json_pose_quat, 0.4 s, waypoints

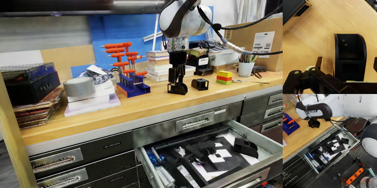R 646 68 367, 0 0 -100, -65 76 0, 88. Camera 98 383 576, 91 -23 -34, -27 -96 -8
{"arm": {"position": [0.646, 0.068, 0.367], "rotation": [0.002, 0.346, -0.938, -0.001], "gripper": 0.088}}

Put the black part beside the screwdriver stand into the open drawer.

{"arm": {"position": [0.650, 0.068, 0.368], "rotation": [0.002, 0.346, -0.938, -0.002]}}
